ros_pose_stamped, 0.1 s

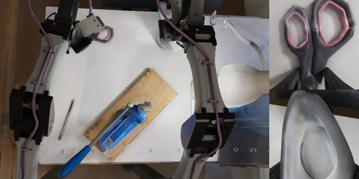R 554 -231 119, 44 2 -90, 15 -99 5, 67. L 542 62 16, 22 -35 -91, -83 -56 1, 31. Camera 212 26 1004, 14 -14 -98, -2 -99 14
right_pose: {position: {x: 0.5542, y: -0.2305, z: 0.1194}, orientation: {x: 0.970, y: 0.081, z: 0.227, w: 0.009}}
right_gripper: {position: 0.0671}
left_pose: {position: {x: 0.5419, y: 0.0622, z: 0.0158}, orientation: {x: 0.863, y: -0.459, z: 0.182, w: 0.104}}
left_gripper: {position: 0.0314}

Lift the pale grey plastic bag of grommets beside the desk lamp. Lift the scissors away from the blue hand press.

right_pose: {position: {x: 0.5531, y: -0.2373, z: 0.1181}, orientation: {x: 0.971, y: 0.070, z: 0.226, w: 0.026}}
right_gripper: {position: 0.0267}
left_pose: {position: {x: 0.5415, y: 0.0644, z: 0.0094}, orientation: {x: 0.866, y: -0.456, z: 0.177, w: 0.103}}
left_gripper: {position: 0.0000}
